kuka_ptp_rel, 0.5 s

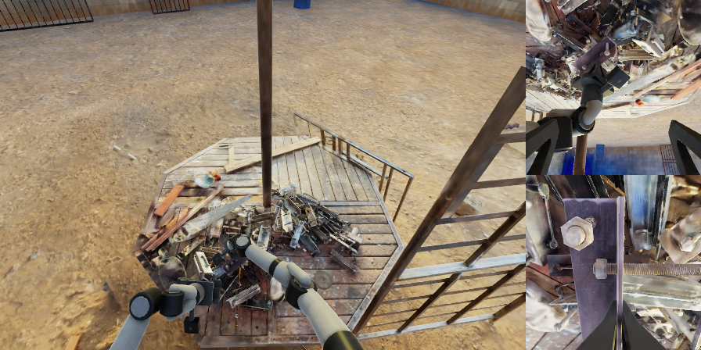R joints -58 -22 -63 -41 -35 12 -76, 508 173 176, 6 0 -100, 76 65 4, 3. L joints 51 82 116 -136 28 -68 -93, 272 240 425, 56 -5 -83, 4 100 -3, 89. Camera -48 49 1278, 71 1 -71, 4 -100 2

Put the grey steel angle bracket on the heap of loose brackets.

R: PTP_REL {A1 4.61, A2 -7.36, A3 11.30, A4 9.28, A5 -14.86, A6 -4.70, A7 -0.32}
R: GRIP(0.0)
